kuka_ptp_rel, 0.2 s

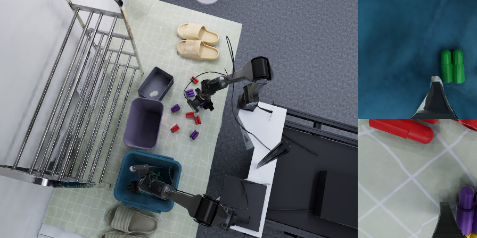R joints 16 89 -40 3 44 -34, 219 -229 18, -1 -1 -100, 77 -64 0, 41. L joints -7 106 -75 12 46 50, 420 273 69, 29 13 -95, -88 -36 -32, 43. Camera 239 219 1309, 6 -25 -97, -97 -26 0

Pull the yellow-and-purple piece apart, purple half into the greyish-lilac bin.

R: PTP_REL {A1 -0.02, A2 -0.03, A3 0.16, A4 -0.06, A5 -0.09, A6 0.03}
R: GRIP(36.2)
L: PTP_REL {A1 -5.81, A2 -7.75, A3 1.89, A4 -0.17, A5 4.65, A6 -2.49}
L: GRIP(43.2)
